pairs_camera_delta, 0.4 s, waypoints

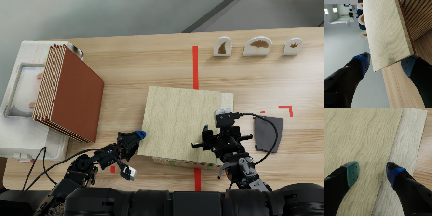R 154 55 845, -13 -42 90, 99 -15 8, 35. L -59 91 883, 84 -42 35, -12 49 87, 44. Camera 928, -11 -37 -92

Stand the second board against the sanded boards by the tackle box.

R: position x=+0 y=+1 z=+0 rotation rx=-0.2 ry=+0.1 rz=-0.1 grip=+15 | L: position x=+0 y=+0 z=+0 grip=-1
